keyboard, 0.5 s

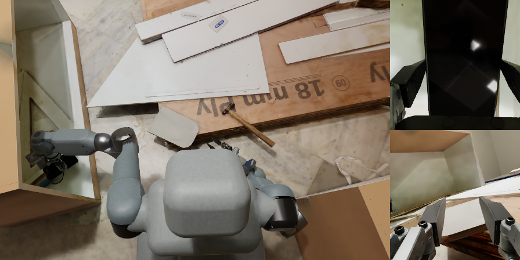R 80 1286 368, -80 -23 56, 51 25 82, 39. L -688 1315 255, -21 97 -13, -65 -4 76, 80. Camera 1367, 0 95 32, 100 0 0

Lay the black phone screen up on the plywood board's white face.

R> d1 L> d31 r5 w63 k7 e17 j7 x20
